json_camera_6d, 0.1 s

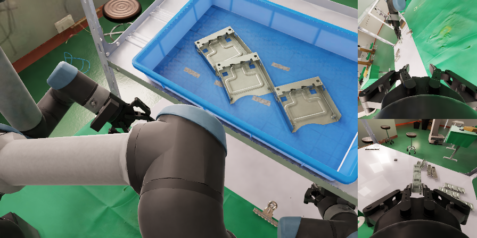R 424 209 878, 18 -22 96, 98 8 -16, 28. L -97 38 882, 74 54 40, -65 72 25, 59. Camera 846, 0 -59 -80
{"right": {"position": [0.424, 0.209, 0.878], "rotation": [0.043, -0.973, -0.227, 0.983, 0.082, -0.163], "gripper": 0.028}, "left": {"position": [-0.097, 0.038, 0.882], "rotation": [0.155, 0.442, -0.883, -0.650, 0.719, 0.246], "gripper": 0.059}}

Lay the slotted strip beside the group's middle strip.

{"right": {"position": [0.442, 0.223, 0.889], "rotation": [0.086, -0.974, -0.208, 0.981, 0.119, -0.154], "gripper": 0.000}, "left": {"position": [-0.097, 0.038, 0.882], "rotation": [0.155, 0.443, -0.883, -0.650, 0.719, 0.246], "gripper": 0.059}}
